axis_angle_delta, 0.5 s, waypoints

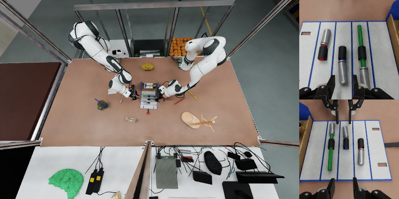R 486 -118 84, 2 57 -82, 100 -4 0, 34. L 490 74 42, -4 -57 -82, -100 7 0, 33. Camera 859 38 1039, -33 -2 -94, 0 100 -2

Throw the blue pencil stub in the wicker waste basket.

right gripper: 3.4
left position: 0.5 -1.4 -1.9; rotation: -0.14 0.15 0.98 0.9; gripper: 3.4
